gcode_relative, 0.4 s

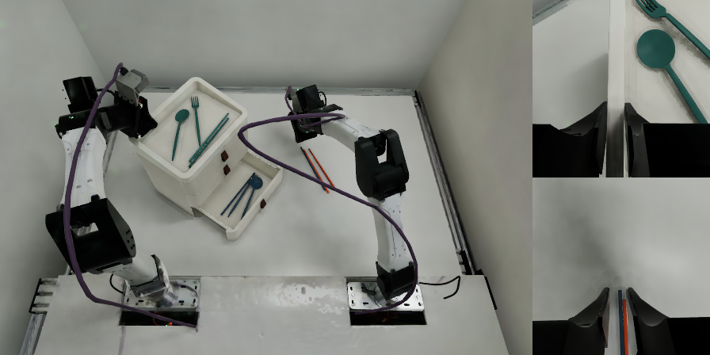R 510 -93 50, 53 18 -83, 36 -93 3, 15. L 392 335 267, 71 -48 -51, -55 -83 1, 16. Camera -182 37 964, 50 -1 -87, 0 -100 2

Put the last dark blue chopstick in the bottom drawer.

T1 G91 G1 X-0.3 Y0.0 Z0.1 A0.1 B0.0 C-0.1 S14.8
T2 G91 G1 X0.0 Y0.0 Z0.0 A0.0 B0.0 C0.0 S0.0
